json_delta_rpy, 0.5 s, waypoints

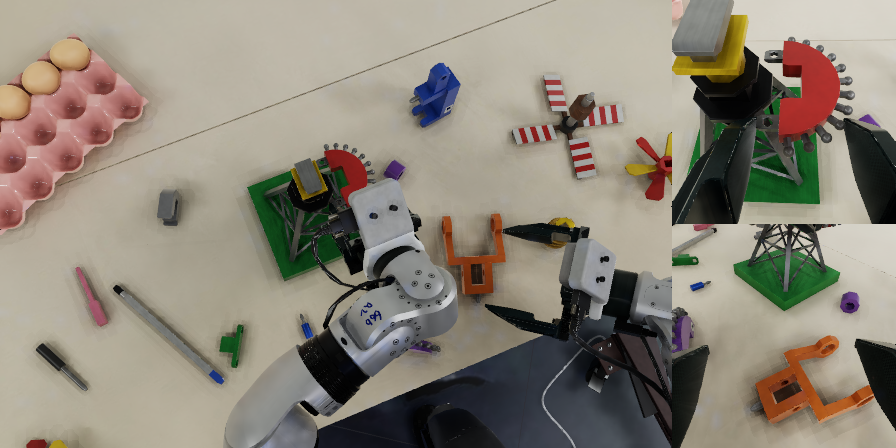R 234 -173 90, 57 76 -31, 81 -58 4, 82. L 354 -47 107, 86 7 -51, 6 -100 -2, 49. Camera 141 53 829, 26 -9 -96, -33 -94 0

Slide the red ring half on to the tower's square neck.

{"left": {"position": {"x": 0.0, "y": 1.8, "z": 7.0}, "rotation": {"roll": -1.1, "pitch": -0.9, "yaw": -0.3}, "grip": 0.06}}
